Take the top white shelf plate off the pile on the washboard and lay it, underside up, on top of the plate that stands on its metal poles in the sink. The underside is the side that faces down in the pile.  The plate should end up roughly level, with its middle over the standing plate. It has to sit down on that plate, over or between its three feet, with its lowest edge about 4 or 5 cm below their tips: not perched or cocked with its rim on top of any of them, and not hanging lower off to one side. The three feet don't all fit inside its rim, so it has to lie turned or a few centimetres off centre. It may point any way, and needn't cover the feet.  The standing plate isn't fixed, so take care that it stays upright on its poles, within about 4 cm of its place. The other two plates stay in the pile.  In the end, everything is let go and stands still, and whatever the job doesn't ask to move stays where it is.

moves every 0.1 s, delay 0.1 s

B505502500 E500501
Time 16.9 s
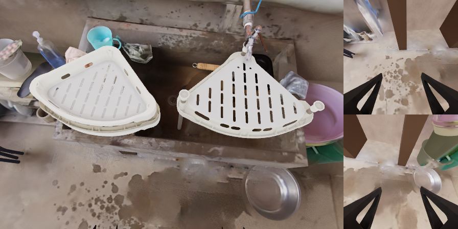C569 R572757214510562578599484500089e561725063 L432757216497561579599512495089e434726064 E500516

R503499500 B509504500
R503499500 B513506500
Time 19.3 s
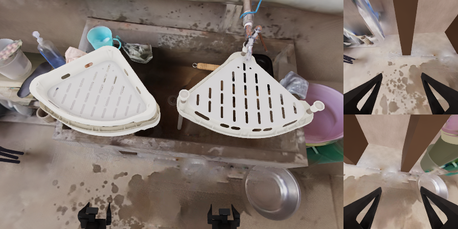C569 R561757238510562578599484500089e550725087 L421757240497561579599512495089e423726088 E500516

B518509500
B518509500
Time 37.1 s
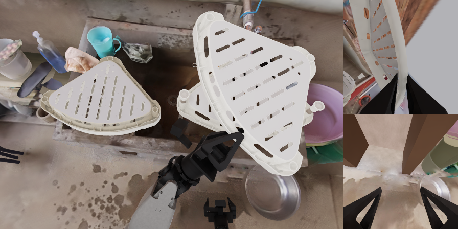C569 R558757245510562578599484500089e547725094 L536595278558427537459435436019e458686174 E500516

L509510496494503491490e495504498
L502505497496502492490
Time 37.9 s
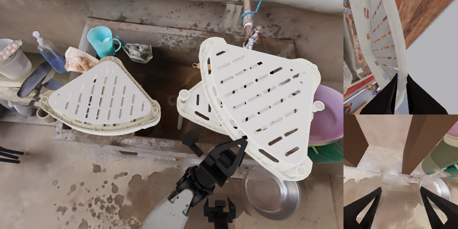C569 R558757245510562578599484500089e547725094 L540603277546424545446435446019e456689172 E500516

L498499500498501497490e489498506
L499497499
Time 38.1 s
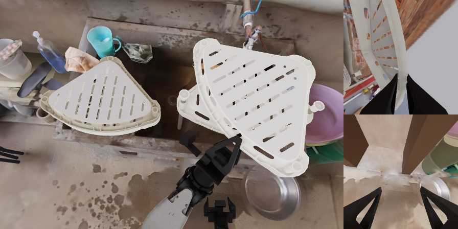C569 R558757245510562578599484500089e547725094 L540605277544423547444436448019e455689172 E500516

L490491502
L493491501
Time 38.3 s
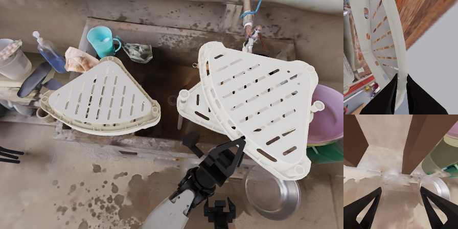C569 R558757245510562578599484500089e547725094 L541605277545424547444435448019e454689173 E500516

L496492499
L497494499
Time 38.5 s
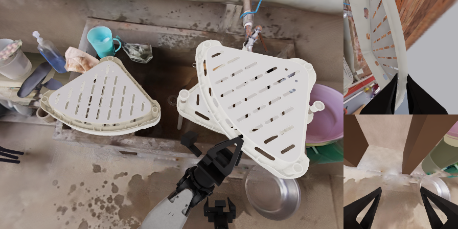C569 R558757245510562578599484500089e547725094 L540605278544424547444436448019e454689173 E500516

L497496499
L498499500
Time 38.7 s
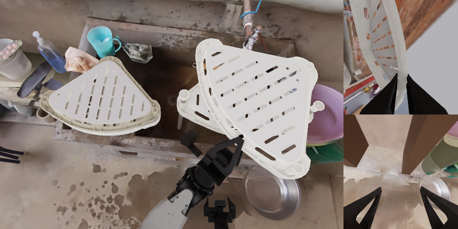C569 R558757245510562578599484500089e547725094 L540603277544423547444436447019e454688173 E500516

hold
hold
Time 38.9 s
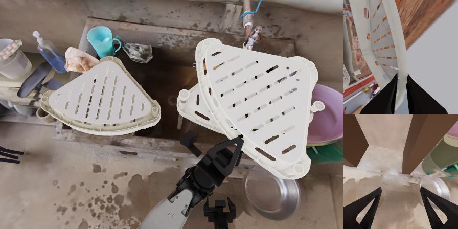C569 R558757245510562578599484500089e547725094 L539603277544423546444436447019e454688173 E500516

hold
L501506504
L503512508501499499490
L505519510
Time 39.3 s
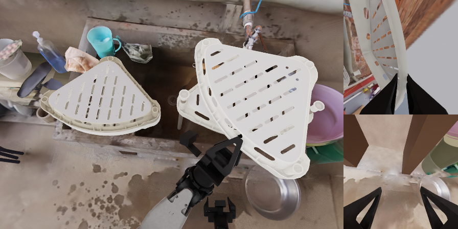C569 R558757245510562578599484500089e547725094 L539604278543422546443437446019e454688173 E500516

L508524511e493494507
L508522506e490495507
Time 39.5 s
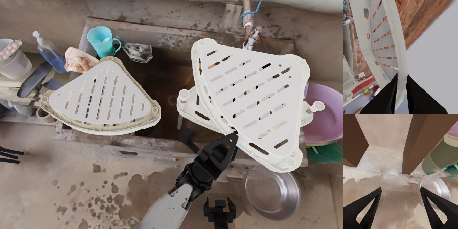C569 R558757245510562578599484500089e547725094 L539609281541422547443438446019e454688174 E500516

L505517503500499502490
L496512505
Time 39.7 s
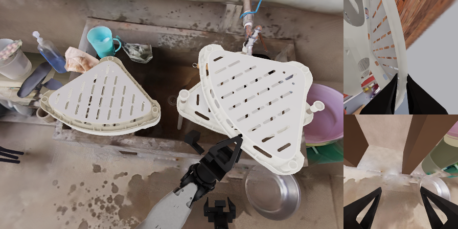C569 R558757245510562578599484500089e547725094 L542613281543422546443437447019e453687175 E500516

L498513503
L502514501e494500501
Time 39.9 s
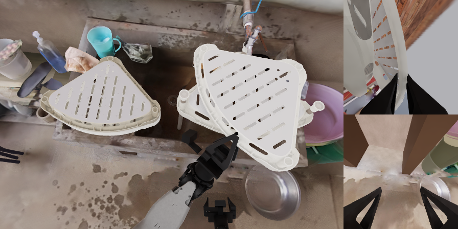C569 R558757245510562578599484500089e547725094 L541614282542422547444437446019e452687175 E500516

L502513500e493500502
L501513501
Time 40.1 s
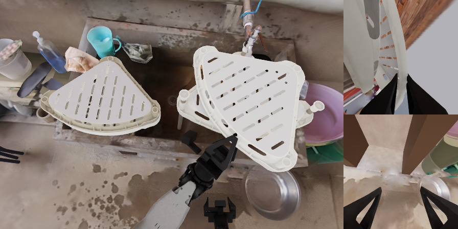C569 R558757245510562578599484500089e547725094 L541617281542422547444437446019e451687175 E500516

L498505502
L499505501
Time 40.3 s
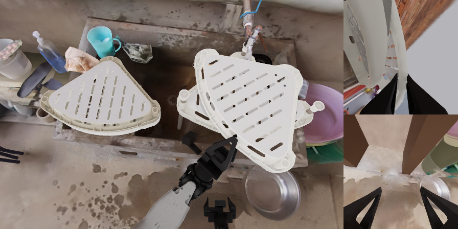C569 R558757245510562578599484500089e547725094 L541618282543422547444437446019e450687175 E500516

L501508500
L501508500
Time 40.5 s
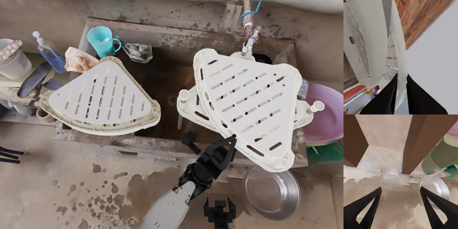C569 R558757245510562578599484500089e547725094 L541619282542422547444437446019e450687175 E500516

L501507500
L501505500
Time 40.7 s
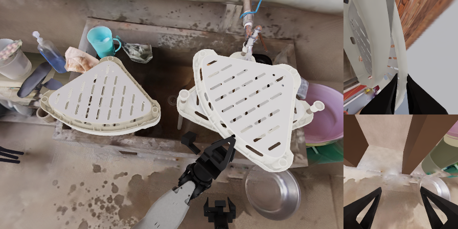C569 R558757245510562578599484500089e547725094 L541620282542422547444437446019e450688175 E500516

L501503500
L502503500
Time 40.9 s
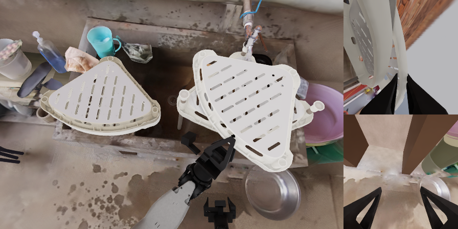C569 R558757245510562578599484500089e547725094 L541620282542422547444437446019e450688175 E500516

L501503500
L501503500
L501502500
hold
L501501500500500500519
L501501500500500500519
L500501500500500500516
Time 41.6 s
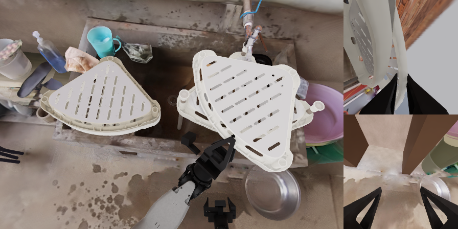C569 R558757245510562578599484500089e547725094 L541620282542422546444438445026e450688175 E500516

hold
hold
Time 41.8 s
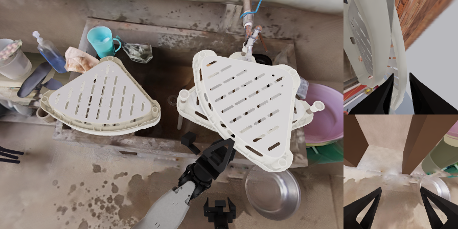C569 R558757245510562578599484500089e547725094 L541620282542422546444438445035e450688175 E500516

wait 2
L499505498
L497509496
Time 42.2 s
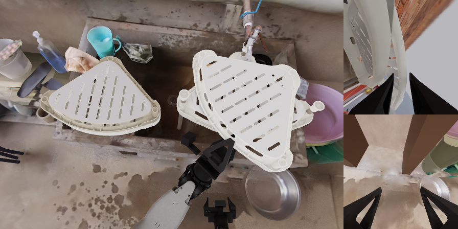C569 R558757245510562578599484500089e547725094 L541620282542422546444438445035e450688175 E500516

L494516494
L491521492
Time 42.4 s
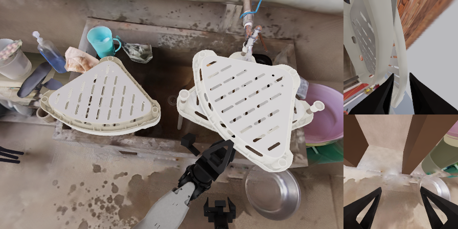C569 R558757245510562578599484500089e547725094 L540621281542422546444438445035e450689174 E500516

L486523487
L483524482
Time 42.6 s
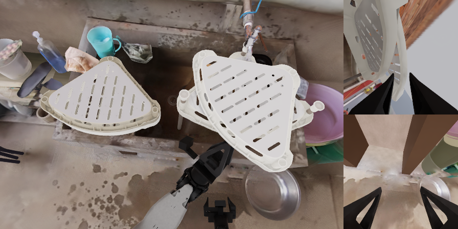C569 R558757245510562578599484500089e547725094 L539625279542422546444438446035e448692172 E500516

L480517480
L481512482
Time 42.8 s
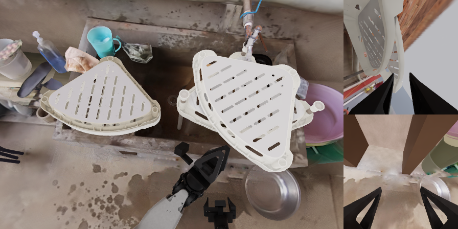C569 R558757245510562578599484500089e547725094 L535629275542422546444438446035e444696169 E500516

L484506484
L487503487
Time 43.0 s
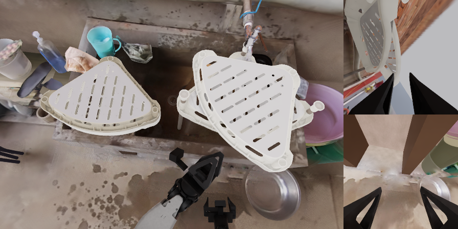C569 R558757245510562578599484500089e547725094 L532631272542422546444438446035e440699166 E500516

L491502491
L492502492
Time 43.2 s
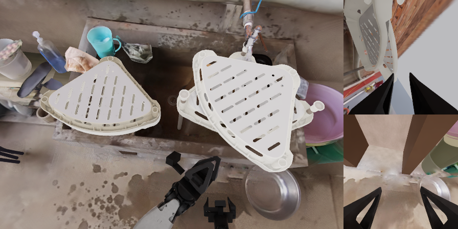C569 R558757245510562578599484500089e547725094 L530631269542422546444438445035e438701164 E500516

L493502494
L493501494
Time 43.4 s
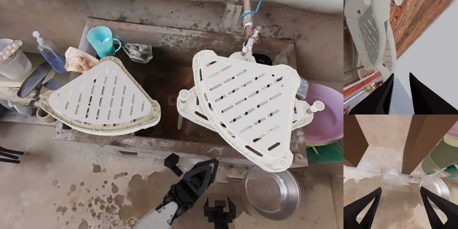C569 R558757245510562578599484500089e547725094 L529631268542422546444438446035e436702163 E500516

L494501495
L493501495
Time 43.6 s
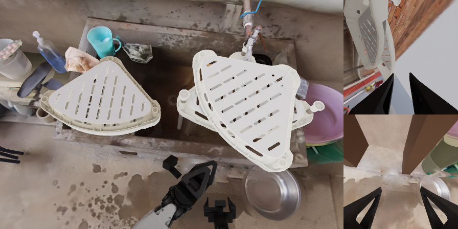C569 R558757245510562578599484500089e547725094 L528631266542422546444438446035e435702163 E500516

L493501495
L495501497e500505494
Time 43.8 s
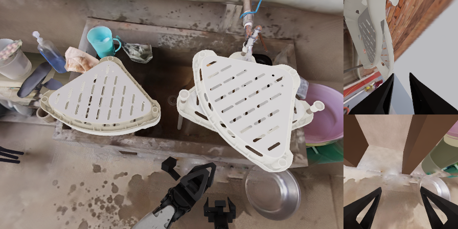C569 R558757245510562578599484500089e547725094 L527631265542422546444438445035e434703162 E500516

L497501499e502504495
hold
